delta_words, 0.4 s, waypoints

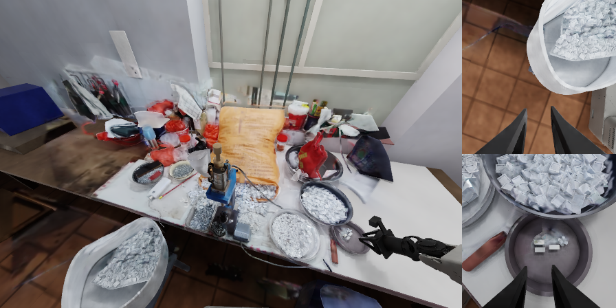R 595 729 230, -26 83 49, 88 0 48, 29. L -680 632 -45, -4 91 42, 100 0 9, 29. Base. Camera 833, 0 67 74, 100 1 0

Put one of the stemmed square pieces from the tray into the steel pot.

R right 3 up 9 near 2 ccw 1 tipright 1 open 1 L tipaway 0 open 1 B500500500
